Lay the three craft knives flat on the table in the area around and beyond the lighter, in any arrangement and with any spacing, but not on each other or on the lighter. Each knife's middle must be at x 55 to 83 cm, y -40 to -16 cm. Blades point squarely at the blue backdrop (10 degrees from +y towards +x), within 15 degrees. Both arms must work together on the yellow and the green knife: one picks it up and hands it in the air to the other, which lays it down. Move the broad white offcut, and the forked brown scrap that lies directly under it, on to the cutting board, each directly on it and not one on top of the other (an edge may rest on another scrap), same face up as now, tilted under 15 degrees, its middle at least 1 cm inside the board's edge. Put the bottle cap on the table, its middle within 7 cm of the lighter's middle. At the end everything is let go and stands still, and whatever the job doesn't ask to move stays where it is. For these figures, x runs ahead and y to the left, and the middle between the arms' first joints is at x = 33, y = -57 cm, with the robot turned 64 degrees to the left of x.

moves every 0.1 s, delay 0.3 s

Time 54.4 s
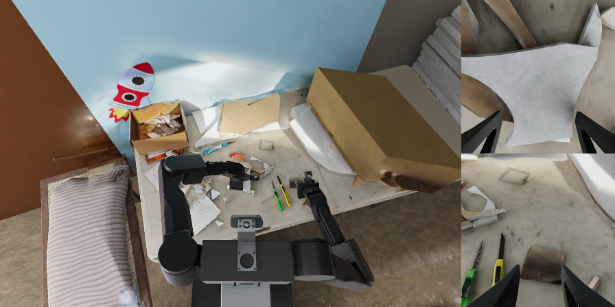C561 R580815385481559578597502523041e621787276 L502832389502599512489512401073e440738368

R512495509 L498502499
R512494509501502499500 L498503499
R513494508 L499502499
R512495507
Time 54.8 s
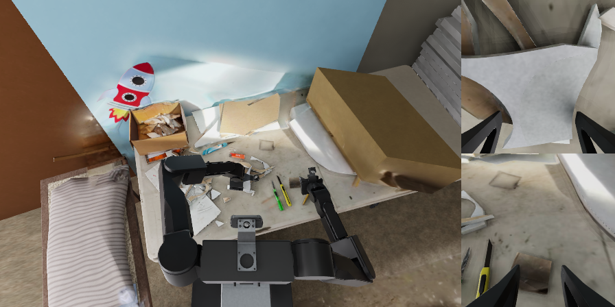C561 R584814389482559579598501522041e622786279 L502832389502599512489512401073e440739368

R512494508
R511494506
R509495505
R506495503
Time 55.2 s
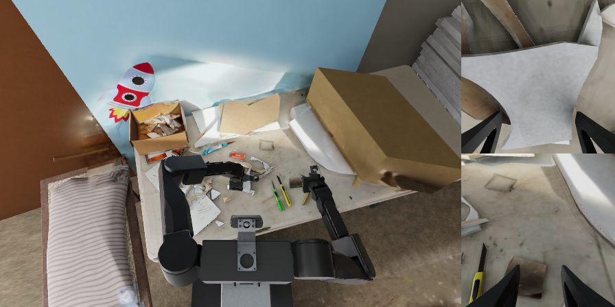C561 R586814391482559579598501521041e623785280 L502833388502599512488512401073e440739368

R505495503
R505495503
R505495502
R505496502
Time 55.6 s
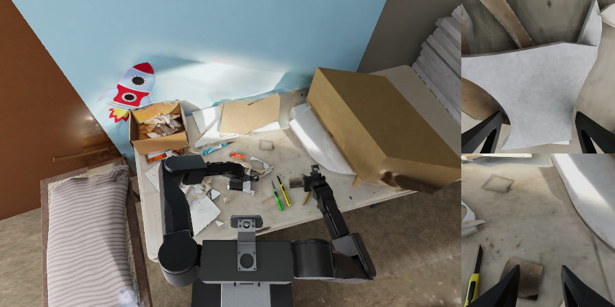C561 R587814391483559579598501520041e623785280 L502833388502599512488512401073e440739368

R503498501
hold
hold
hold
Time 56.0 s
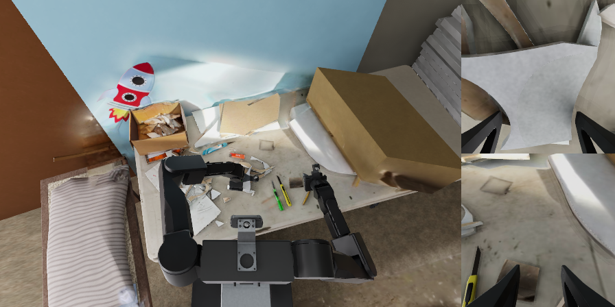C561 R588812392484558580598500520041e623785281 L502833388502599512488512401073e440739368

L500501500500499500471
L500501500500499500471
L500500499500500500482
L500500500500500500490
L500500500500500500490
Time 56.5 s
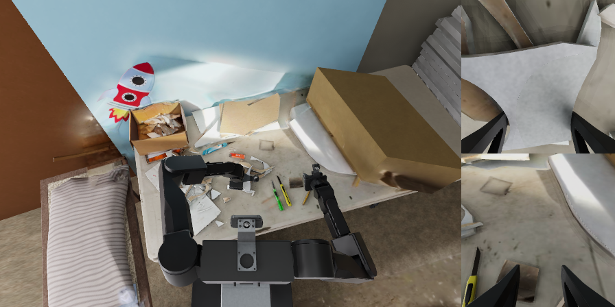C561 R588812392484558580598500520041e623784281 L502833388502599512488512401055e440739368

L500500500500500500490
L500496499
L500491499
L500484499
L500478498
L500480502
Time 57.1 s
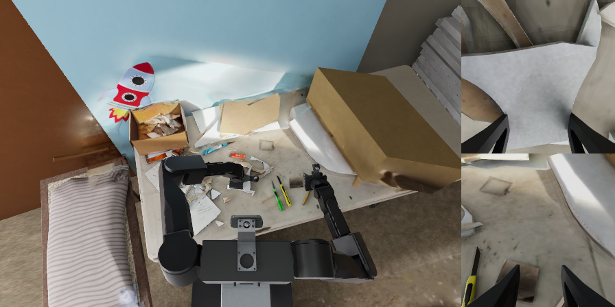C561 R589812392484558580598500520041e624784281 L501833388500599512488512401055e440738368

L499486505
L498493503
L499494502
L499494502
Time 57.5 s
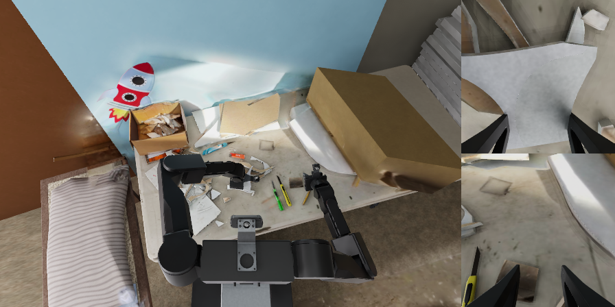C561 R589812392484558580598500520041e624784281 L502829387500599511487511401055e439737368

L499494502
L499495503
L499496503
hold
hold
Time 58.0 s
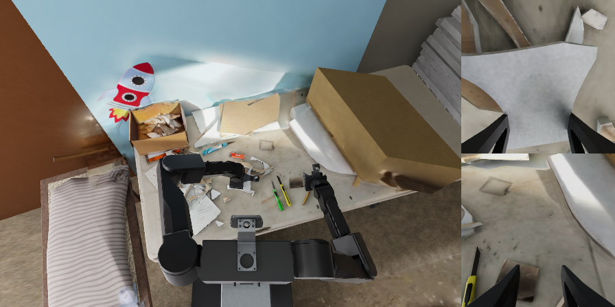C561 R589812392484558580598500520041e624784281 L502828387501599512488512401055e438736368

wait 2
L492497494500503500490
L484493487499506500490
L475490481499509501490
L472490479499512502490
